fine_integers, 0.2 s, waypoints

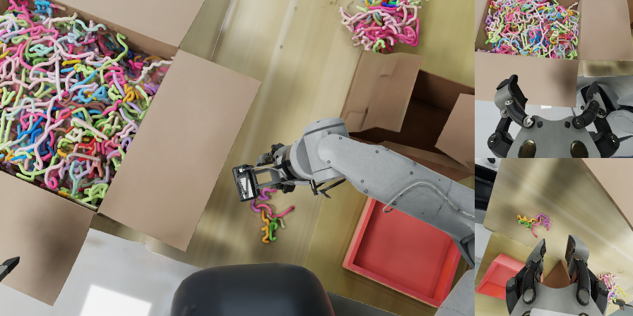R 395 -69 180, 2 38 -93, 97 23 11, 39. L 247 455 331, 75 -29 -60, -35 -94 2, 121. Camera 186 4 1259, 22 -1 -98, -2 -100 0
39511,-6911,17989,-17655,-22837,-4640,3909,24743,45459,33065,26204,-4628,13073,12060

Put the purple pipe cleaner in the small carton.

39222,-8299,15517,-17525,-23011,-4000,4004,24743,45459,33065,26204,-4628,13073,12060
